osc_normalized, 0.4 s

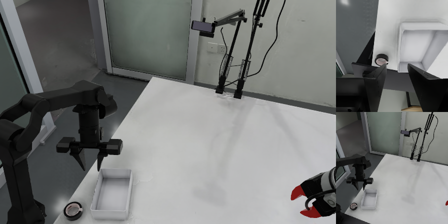R 233 -57 115, -36 -12 -93, 32 -95 -1, 39. Camera -195 -447 809, 72 25 -65, 35 -94 3

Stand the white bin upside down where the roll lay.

[0.026, -0.012, -0.087, -0.039, 0.103, 0.012, 0.07]
